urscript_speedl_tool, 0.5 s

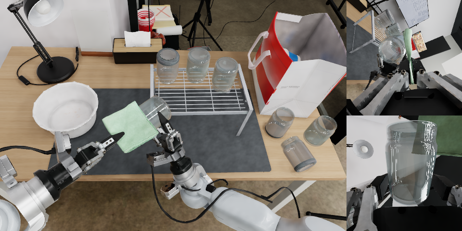R -31 575 418, -46 -74 48, 51 -67 -54, 75. L -100 526 317, 68 14 72, 36 -92 -15, 6. Camera 857, 3 81 58, 100 -4 0

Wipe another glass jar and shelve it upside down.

speedl(in_tool([0.000, -0.001, 0.000, 0.00, 0.01, 0.00]), a=5) # right
rq_move(168) # right
speedl(in_tool([0.000, -0.001, 0.000, 0.00, 0.01, -0.01]), a=5) # left
rq_move(255) # left
